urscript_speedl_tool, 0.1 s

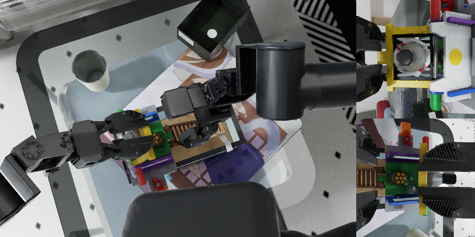R -1 966 191, -46 87 -16, -33 0 94, 44. L -69 909 169, 83 49 28, -32 1 95, 22. Camera 1174, 0 98 21, 100 0 0

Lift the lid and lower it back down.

speedl(in_tool([-0.082, -0.015, -0.088, 0.07, 0.07, -0.06]), a=5) # right
rq_move(101) # right
speedl(in_tool([0.000, 0.000, 0.000, 0.00, 0.00, 0.00]), a=5) # left
rq_move(255) # left
